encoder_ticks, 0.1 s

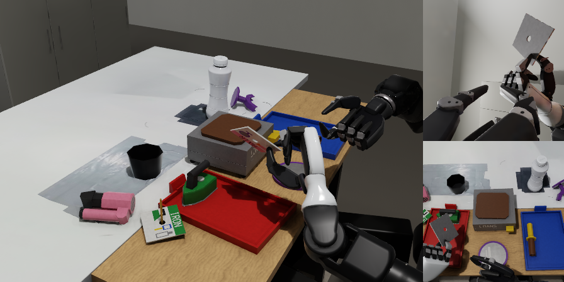R joints -25 -19 54 -42 120 -8 -52, 287 82 185, 43 81 39, 4 41 -91, 16, tips 21 76 203, 16 113 201, 3 68 134, -20 76 137, -43 84 138. L joints 4 20 -1 -16 128 2 53, 353 178 148, 96 -28 -4, -18 -73 66, 2, tips 7 98 181, 9 124 177, 20 97 133, 42 104 129, 65 111 125. Camera 57 906 578, 45 -76 -48, -86 -51 1
1759,1828,2665,1572,3419,1954,1457,16,21,76,203,16,113,201,3,68,134,-20,76,137,-43,84,138,2098,2272,2031,1866,3503,2071,2652,2,7,98,181,9,124,177,20,97,133,42,104,129,65,111,125

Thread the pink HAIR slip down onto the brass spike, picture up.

1766,1836,2654,1568,3415,1956,1439,22,21,76,203,16,113,201,3,68,134,-20,76,137,-43,84,138,2068,2353,2036,1860,3531,2038,2629,0,7,98,182,9,125,177,20,97,133,42,104,129,65,111,125
